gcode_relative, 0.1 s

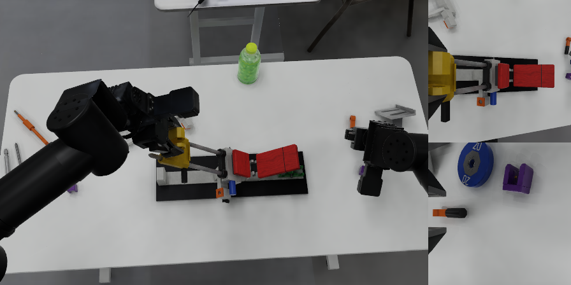R 567 -387 58, 50 -8 -86, 18 98 1, 37. L 498 87 258, 0 -44 -90, -100 1 0, 43. Camera 154 25 1107, 37 -2 -93, -6 -100 0

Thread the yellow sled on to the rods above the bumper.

T1 G91 G1 X0.0 Y0.0 Z0.0 A0.0 B0.0 C0.0 S37.1
T2 G91 G1 X-0.6 Y-7.0 Z-6.6 A0.0 B0.0 C0.0 S0.0
